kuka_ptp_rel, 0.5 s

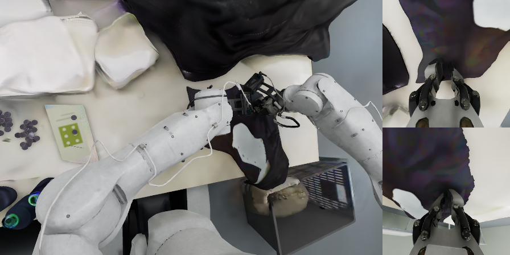R joints -30 -39 8 -81 -24 -11 68, 374 -309 25, -7 2 -100, 70 -71 -6, 6. L joints 45 -90 -21 -66 60 -23 -55, 352 -119 30, 6 -41 -91, -99 -14 0, 9. Camera 309 192 717, -1 -33 -94, 0 -94 33

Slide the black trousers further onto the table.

R: PTP_REL {A1 0.34, A2 0.08, A3 -0.34, A4 0.06, A5 0.26, A6 -0.13, A7 -0.02}
R: GRIP(6.2)
L: PTP_REL {A1 0.03, A2 -0.28, A3 0.08, A4 0.58, A5 0.23, A6 -0.07, A7 0.37}
L: GRIP(8.2)
